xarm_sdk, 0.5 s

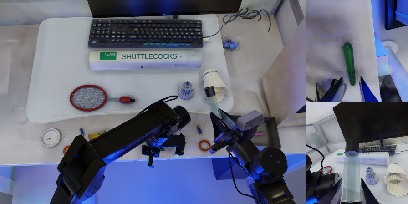R 296 -178 224, 88 48 0, 46 -84 -29, 26. L 281 14 17, 5 23 -97, -98 19 0, 25. Camera 14 5 909, 43 -2 -90, -5 -100 -1
right.set_servo_cartesian([296.4, -178.1, 224.2, -89.9, -73.1, -61.3])
right.set_gripper_position(252)
left.set_servo_cartesian([281.0, 14.1, 17.3, -179.9, 13.8, -101.1])
left.set_gripper_position(240)

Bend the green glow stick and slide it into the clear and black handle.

right.set_servo_cartesian([296.4, -178.0, 227.1, -87.2, -73.5, -63.4])
right.set_gripper_position(0)
left.set_servo_cartesian([280.9, 16.5, 12.9, -180.5, 14.5, -101.9])
left.set_gripper_position(232)
